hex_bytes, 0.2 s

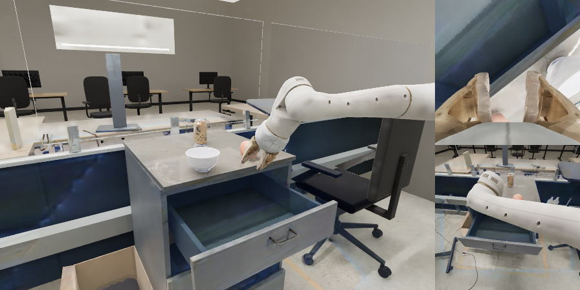R 114 285 752, -38 83 41, -91 -42 1, 45. Camera 350, 0 28 96, 100 -1 0

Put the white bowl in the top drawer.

79A8757FA80D834777BEB
